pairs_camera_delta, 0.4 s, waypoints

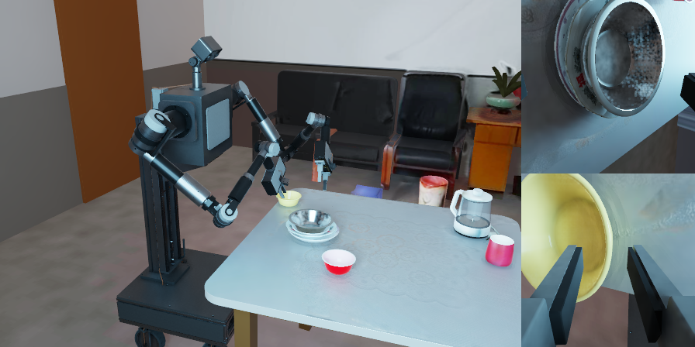R 100 88 2078, 35 67 66, -29 74 -60, 23. L 255 41 1948, -11 91 -39, -34 -41 -85, 82. Base. Head 0 46. Camera 874, 0 -94 -34

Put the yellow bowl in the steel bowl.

R: position x=+12 y=+30 z=+27 rotation rx=-0.2 ry=+0.2 rz=-0.3 grip=-1 | L: position x=+0 y=+0 z=+0 | base forward=+0 left=+0 turn_left=+0.0 | head pan=+0.0 tilt=-0.1
